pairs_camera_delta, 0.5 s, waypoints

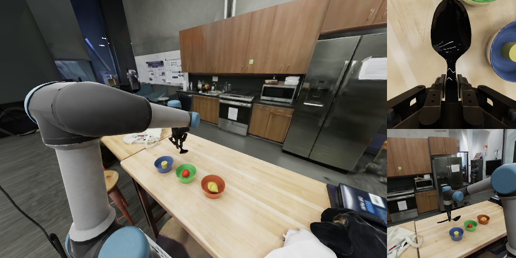R -96 112 864, 5 89 45, -85 27 -45, 18. Camera 576, -5 -89 -44

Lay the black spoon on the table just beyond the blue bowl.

position x=-28 y=+0 z=+6 rotation rx=-0.7 ry=-4.0 rz=-2.0 grip=-18
